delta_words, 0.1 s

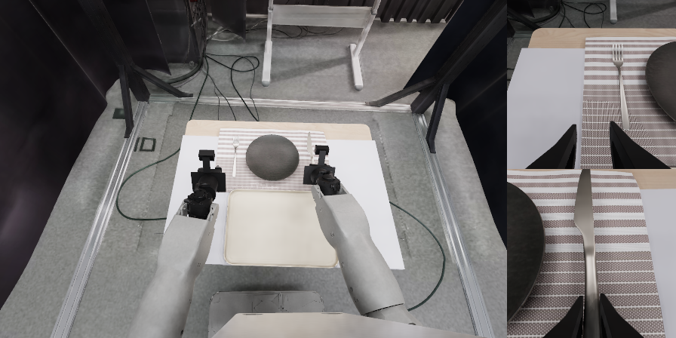R 226 826 426, 4 71 70, 100 -1 -5, 14. L -132 740 379, 2 58 82, 100 0 -2, 27. Base. Head 0 64. Camera 875, 0 89 46, 100 0 0

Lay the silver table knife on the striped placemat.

R right 2 up 1 away 2 tipaway 0 close 14 L right 0 tipaway 0 open 1 B500500501
